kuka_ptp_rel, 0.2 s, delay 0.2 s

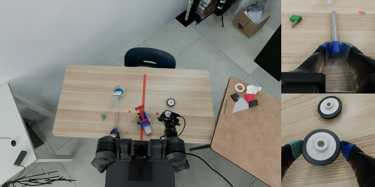R joints -17 18 -12 83 38 -14 -5, 268 -191 53, 78 -5 -62, -24 -94 -23, 63. L joints 19 -19 37 40 -38 6 -62, 152 191 16, 96 -4 -29, -4 -100 0, 17. Camera -41 -6 1324, 35 1 -94, 2 -100 -1

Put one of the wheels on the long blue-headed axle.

R: PTP_REL {A1 -0.88, A2 -2.32, A3 4.24, A4 7.92, A5 6.42, A6 -3.11, A7 -11.58}
R: GRIP(22.5)
L: GRIP(0.0)
